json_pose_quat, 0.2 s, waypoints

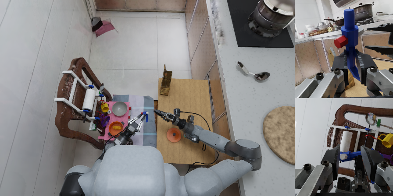R 415 -72 362, 30 91 29, 18 25 -95, 34. L 402 -7 353, 79 -60 13, -58 -80 -14, 12. Camera 28 -34 1420, 41 2 -91, 5 -100 1
{"right": {"position": [0.415, -0.072, 0.362], "rotation": [0.786, -0.592, 0.068, -0.164], "gripper": 0.034}, "left": {"position": [0.402, -0.007, 0.353], "rotation": [0.187, 0.607, -0.255, 0.729], "gripper": 0.012}}

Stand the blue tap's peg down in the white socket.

{"right": {"position": [0.417, -0.085, 0.369], "rotation": [0.798, -0.571, 0.110, -0.156]}, "left": {"position": [0.420, -0.005, 0.385], "rotation": [0.218, 0.605, -0.185, 0.743], "gripper": 0.000}}
